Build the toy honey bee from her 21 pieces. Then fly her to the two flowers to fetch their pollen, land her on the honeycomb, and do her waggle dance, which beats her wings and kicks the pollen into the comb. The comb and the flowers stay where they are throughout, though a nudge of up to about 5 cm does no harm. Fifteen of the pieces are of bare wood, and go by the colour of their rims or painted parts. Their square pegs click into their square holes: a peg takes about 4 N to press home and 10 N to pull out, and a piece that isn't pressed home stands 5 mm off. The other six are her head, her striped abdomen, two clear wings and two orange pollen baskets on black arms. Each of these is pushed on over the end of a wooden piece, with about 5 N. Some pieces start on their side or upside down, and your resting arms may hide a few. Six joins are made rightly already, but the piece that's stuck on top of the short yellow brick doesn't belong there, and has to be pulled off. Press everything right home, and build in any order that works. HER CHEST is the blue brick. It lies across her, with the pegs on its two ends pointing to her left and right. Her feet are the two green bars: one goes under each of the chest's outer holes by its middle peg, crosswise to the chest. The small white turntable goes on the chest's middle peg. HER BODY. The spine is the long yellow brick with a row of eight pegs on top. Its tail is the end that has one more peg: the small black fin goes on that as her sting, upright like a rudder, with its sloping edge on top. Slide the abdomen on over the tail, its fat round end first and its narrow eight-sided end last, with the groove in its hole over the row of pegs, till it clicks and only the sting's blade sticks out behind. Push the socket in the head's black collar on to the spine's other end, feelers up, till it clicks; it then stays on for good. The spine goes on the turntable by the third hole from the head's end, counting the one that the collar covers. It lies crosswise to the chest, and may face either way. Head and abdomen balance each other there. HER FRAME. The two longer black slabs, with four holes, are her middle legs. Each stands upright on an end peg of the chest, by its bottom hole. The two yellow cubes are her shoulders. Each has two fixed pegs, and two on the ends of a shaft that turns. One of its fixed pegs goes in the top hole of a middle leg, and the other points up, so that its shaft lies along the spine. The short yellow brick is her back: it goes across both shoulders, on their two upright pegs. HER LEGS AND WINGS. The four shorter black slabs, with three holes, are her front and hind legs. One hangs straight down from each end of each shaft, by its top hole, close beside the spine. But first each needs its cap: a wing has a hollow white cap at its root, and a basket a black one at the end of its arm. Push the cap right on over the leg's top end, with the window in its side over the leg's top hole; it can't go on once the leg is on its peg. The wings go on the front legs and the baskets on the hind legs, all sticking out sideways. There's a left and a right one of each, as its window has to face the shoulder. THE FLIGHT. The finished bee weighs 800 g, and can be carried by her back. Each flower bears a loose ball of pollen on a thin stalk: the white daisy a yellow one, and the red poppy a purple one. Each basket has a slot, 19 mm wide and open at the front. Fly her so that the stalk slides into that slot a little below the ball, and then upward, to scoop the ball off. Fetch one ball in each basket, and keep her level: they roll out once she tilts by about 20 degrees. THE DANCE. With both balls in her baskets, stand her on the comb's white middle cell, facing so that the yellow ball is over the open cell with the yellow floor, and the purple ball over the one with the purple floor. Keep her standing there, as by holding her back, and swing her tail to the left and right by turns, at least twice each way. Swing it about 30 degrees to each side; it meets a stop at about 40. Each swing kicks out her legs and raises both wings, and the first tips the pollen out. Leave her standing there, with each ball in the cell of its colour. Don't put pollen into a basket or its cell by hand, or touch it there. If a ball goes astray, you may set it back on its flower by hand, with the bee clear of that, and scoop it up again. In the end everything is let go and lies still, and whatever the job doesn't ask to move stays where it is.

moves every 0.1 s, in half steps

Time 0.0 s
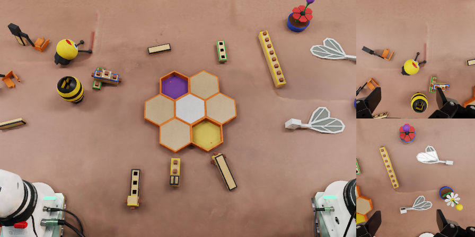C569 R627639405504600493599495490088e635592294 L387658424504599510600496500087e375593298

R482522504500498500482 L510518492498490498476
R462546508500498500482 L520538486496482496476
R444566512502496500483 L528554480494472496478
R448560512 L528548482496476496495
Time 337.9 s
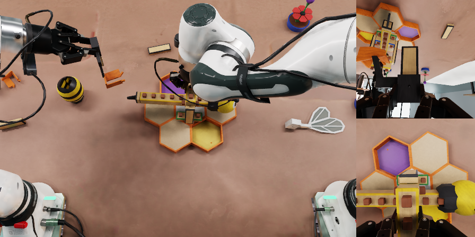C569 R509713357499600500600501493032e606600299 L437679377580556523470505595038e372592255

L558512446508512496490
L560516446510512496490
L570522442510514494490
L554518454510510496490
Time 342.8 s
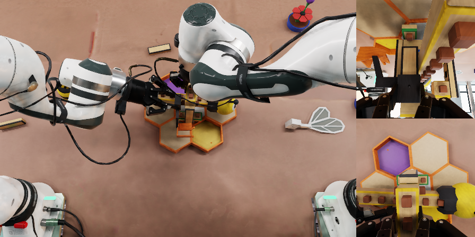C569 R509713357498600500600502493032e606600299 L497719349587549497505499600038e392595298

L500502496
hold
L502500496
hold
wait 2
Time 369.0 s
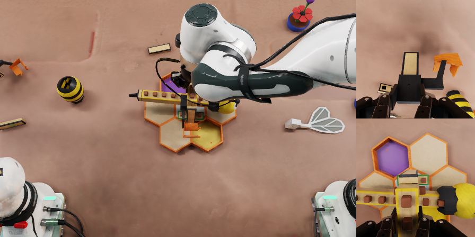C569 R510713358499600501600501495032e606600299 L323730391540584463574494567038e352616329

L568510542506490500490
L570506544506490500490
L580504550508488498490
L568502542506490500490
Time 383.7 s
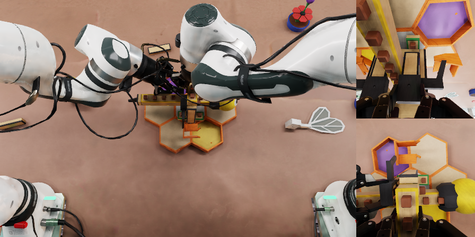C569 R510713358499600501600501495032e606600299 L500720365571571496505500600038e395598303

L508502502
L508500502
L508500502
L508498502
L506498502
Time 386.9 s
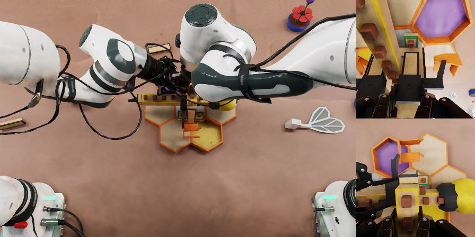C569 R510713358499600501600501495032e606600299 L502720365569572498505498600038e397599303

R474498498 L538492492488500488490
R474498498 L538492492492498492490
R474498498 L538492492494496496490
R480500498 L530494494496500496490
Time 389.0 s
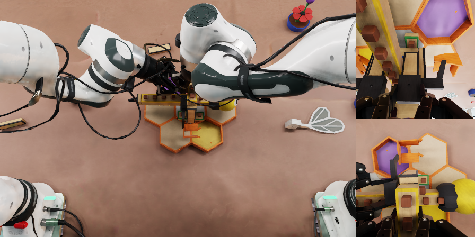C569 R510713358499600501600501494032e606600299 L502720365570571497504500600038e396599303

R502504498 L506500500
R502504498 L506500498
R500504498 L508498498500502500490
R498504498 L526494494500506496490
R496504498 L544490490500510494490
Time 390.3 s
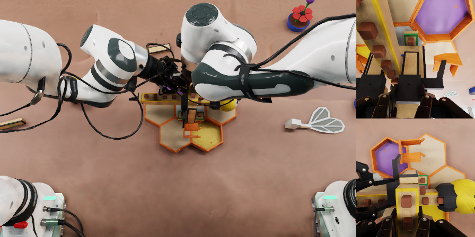C569 R511713358499600501600501494032e606600299 L504720365571571497505499600038e397599304

R490504498 L524492490
R492504498 L516494492
R492504498 L510496492
R494504498 L504498494496500500490
R494504498 L498498496
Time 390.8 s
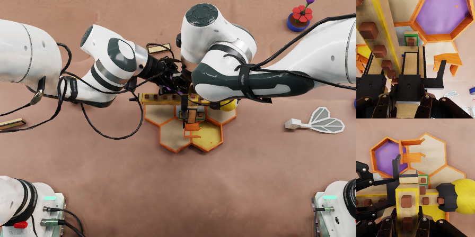C569 R511713358499600501600501494032e606600299 L504720365571571497505499600038e397599304

R496504498 L492500498
R496504498 L488500500
R496504500 L484502500498498502490
R496504500 L484502500
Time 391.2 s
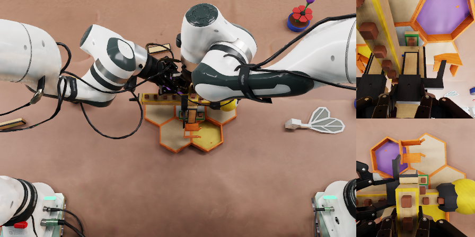C569 R511713358499600501600501494032e606600299 L504720365571570496505500600038e397599304

R496504500 L484502500
R496504500 L484502500
R496504500 L484502500
R496504500 L484502500
R496504500 L484502500
R496504500 L484502500
R498504500 L486502500
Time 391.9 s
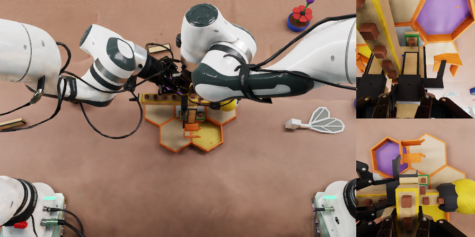C569 R511713358499600501600501494032e606600299 L504720365571570496505500600038e397599304

R498504500 L486502500
R498504500 L486502500
R500504500500500500490 L494504500500500502490
R502506500 L500504500
R502506500500500500514 L500504500500500500514
R502506500500500500513 L500504500500500500513
R502506500500500500513 L500504500500500500513
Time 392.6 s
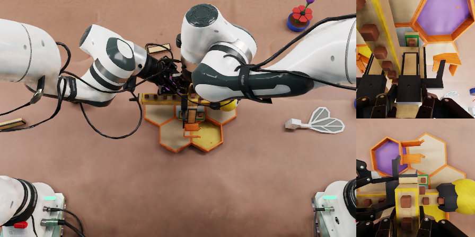C569 R511714357499600501600501494041e606600299 L503720365571570496505500600047e397599304

R500504500500500500508 L502504500500500500507
R494494502 L510498500
R490486504 L514494502
R492484504 L514494502
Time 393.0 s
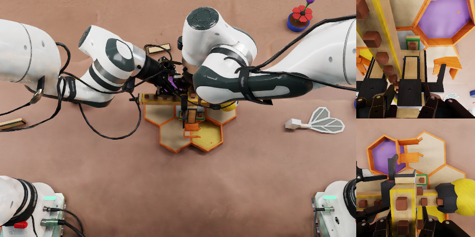C569 R512716357499600501600501494045e606600299 L502721365571571496505501600051e397599304

R492486504 L512494502
R494486502 L510494504
R496490500 L508494506
R500494498 L506498506
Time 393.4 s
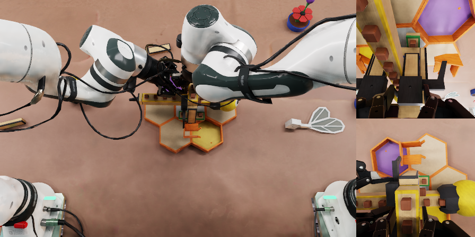C569 R510714358498600501600502494045e606600299 L503720365571570496505500600051e397599304

R502476496 L488486506
R504458494 L472474504
R506440494 L458462504
R508428492 L446450500
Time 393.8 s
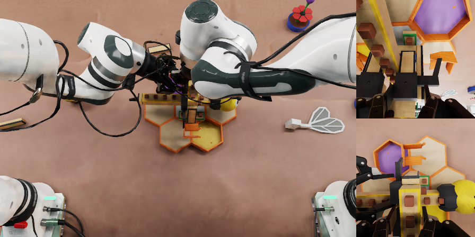C569 R510709359499600502600501494045e607599298 L503718367572569497505500600051e396599303

R526434496 L438458506500500506500
R542446500500500498500 L430470512498500514500
R570474510500502496500 L436496534496496524500
R592496518 L444518550494494530500
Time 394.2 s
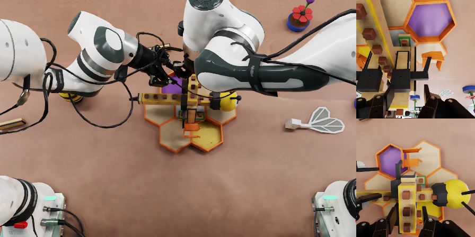C569 R513701360499600502600501494045e610597295 L496713371569573498504499600051e393597300

R608514520500504494500 L456534562494490532500
R618522518502504494531 L468542576494490532518
R616522516502504496531 L478550586496488532518
R614522516504502498530 L486556592496488534517
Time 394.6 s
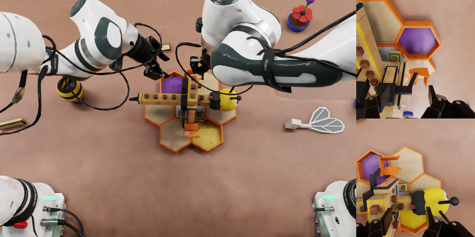C569 R528704364503600502600497492064e615595293 L490717381557582499500501600067e394598304

R588516512504500498518 L496550572496490526500
R588516512506502498506 L498548572496490526500
R590516514506502498500 L496550574496490528500
R600518518508502498500 L490550582496490532500
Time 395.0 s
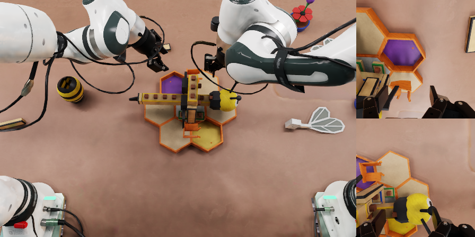C569 R537706366505600502599496491076e618594291 L489723390547588500496502600069e398603310

R586514516508500498500 L492540568496492526500
R592514518508500498500 L492542570496492526500
R596514518508500496500 L490546574496490530500
R606518522510500496500 L486552584496488534500
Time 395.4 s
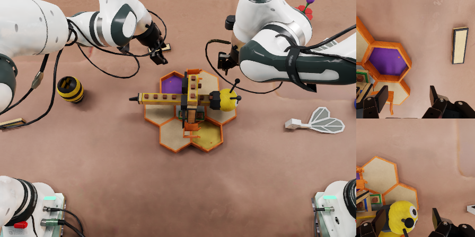C569 R550709370506600502599495489076e622592289 L487728401535594501491503600069e403609317

R590514518510500496500 L490542570496490528500
R592516518510498496500 L490546576498490528500
R596514518508498494500 L488550580498490530500
R604516522510498494500 L482552590498488534500
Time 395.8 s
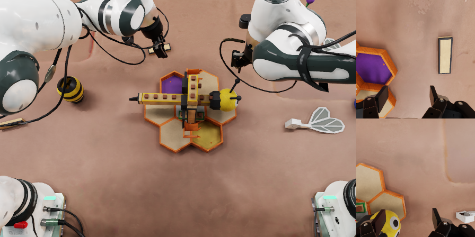C569 R561711373508600504599493489076e625591288 L485733411523597500487503599069e409616322

R588512518508500496500 L486544576498490530500
R590514518508500496500 L486546580498490530500
R594514518508500494500 L484550584500488532500
R604516520510498494500 L480552594500488536500
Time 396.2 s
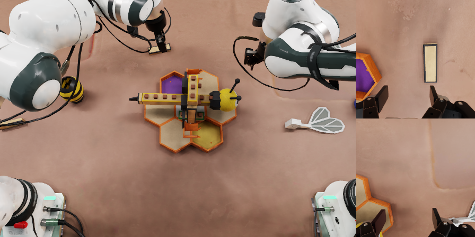C569 R572714377510599505599491487076e628591287 L484738420512599498483504599069e415627328

R586514514510498496500 L482544582502488532500
R588514514508498496500 L488536562502492524500
R592514514508498496500 L490526540504494516500
R602514518508498494500 L486516526504494512500
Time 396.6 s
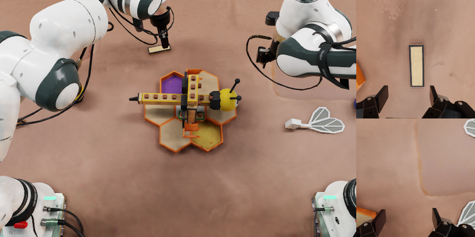C569 R582716380511599506599490486076e629591287 L484742426505600498481503598069e419638332

R584510514508498496500 L482508518504494510500
R586512512508500496500 L478504514502494510500
R588512512508500496500 L476504512502494510500
R598516516508498494500 L482506512502496508500
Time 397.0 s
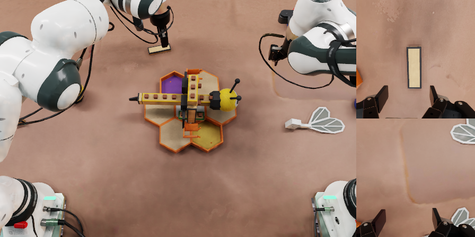C569 R595719384513599507598488485076e631591287 L483742428502600499480501598069e419639333

R582512510508498494500 L488508508502496506500
R584512510508498496500 L496508506
R586514512508498496500 L498506502
R596516516508498494500
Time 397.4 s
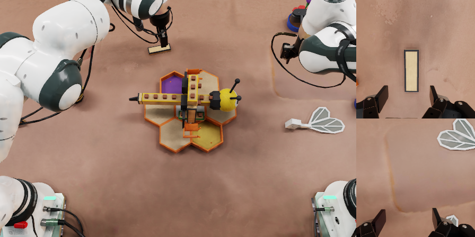C569 R606721387515598509598486484076e633591288 L482743429499600500478500598069e419640333

R582514510508498496500
R582516512506498496500
R584518512506498494500
R594522518506498494500
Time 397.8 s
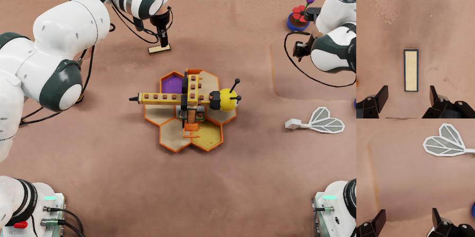C569 R618722390517598510597485483076e634591288 L482743429500600500478500598069e419640333

R576520514506498494500
R578524516506498496500
R580528518504498494500
R590534522504498494500
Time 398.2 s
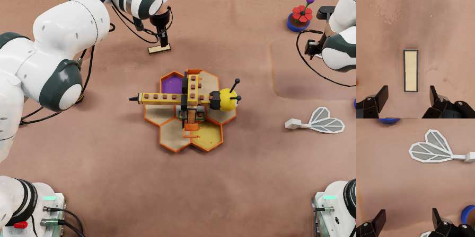C569 R629723393519597512597484481076e636591289 L482743429500600500478500598069e419640333

R576532518504498494500
R578532520504498494500
R580532522504498494500
R590532528504498492500
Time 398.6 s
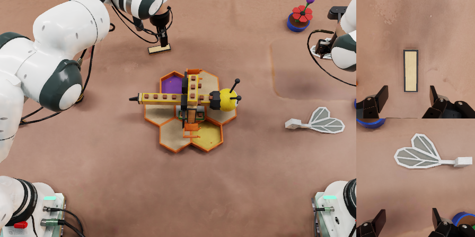C569 R640726395520597513596482480076e637592292 L482743429500600500478500598069e419640333

R576526524504498494500
R578526528504498492500
R582526532504498492500
R592528536504498492500
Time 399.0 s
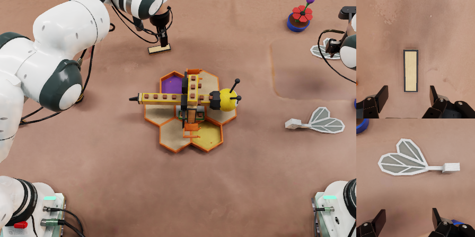C569 R651729398522596514596481479076e637593296 L482743429500600500478500598069e419640333

R576526530504498494500
R582528532504498492500
R584530532504498492500
R588530534504498492500
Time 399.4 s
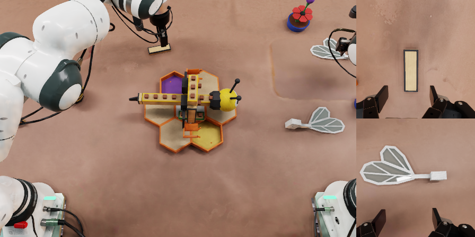C569 R662731401524596515595480477076e638594301 L482743429500600500478500598069e419640333

R576526530502496492500
R570526528502496492500
R560524524502498494500
R554522522502498494500
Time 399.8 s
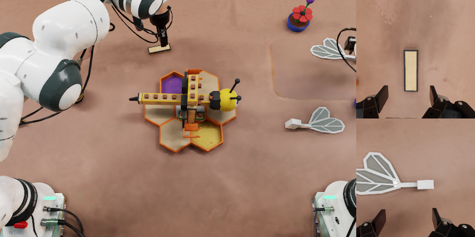C569 R672733404526595516595478477076e639596305 L482743429500600500478500598069e419640333

R548520520
R542518518e514514528
R536516516e514512524
R530516514
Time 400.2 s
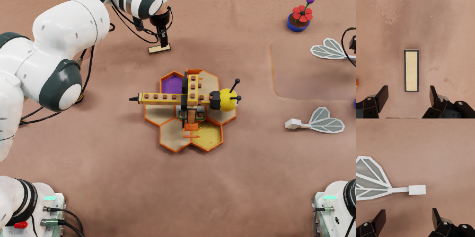C569 R677734405527595516594477476076e640597308 L482743429500600499478500598069e419640333

R528514514
R524516514502496496500
R522516514
R518516512
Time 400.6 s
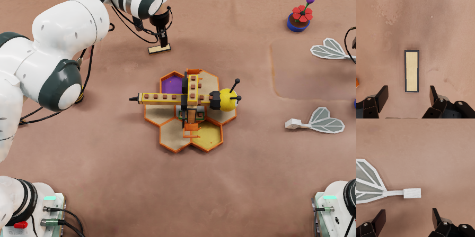C569 R680735406528595516594476476076e641598309 L482743429500600499478501598069e419640333

R514514510
R512514508
R508512508
R508512506
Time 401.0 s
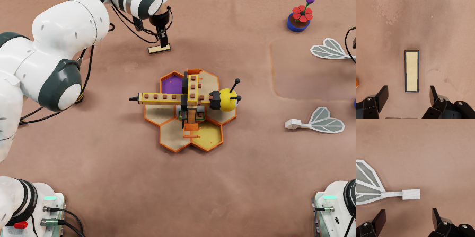C569 R681735407528595516594476476076e641598310 L482743428500600499478501598069e419640333

R508510506
R508510504
R504508504
R502504504
